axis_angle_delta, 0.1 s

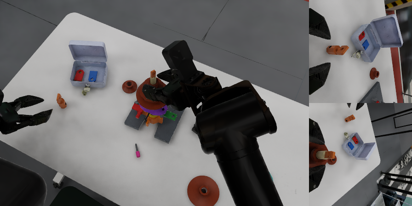R 522 -4 260, 26 72 -65, 94 -34 0, 43. L 367 317 67, 79 -23 -57, -28 -96 0, 49. Camera 157 -213 954, 40 22 -89, 49 -87 0

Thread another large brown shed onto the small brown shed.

right position: 0.0 -0.1 0.0; gripper: 4.5
left position: 0.0 0.0 0.0; rotation: 0.90 -0.39 -0.18 0.1; gripper: 4.9
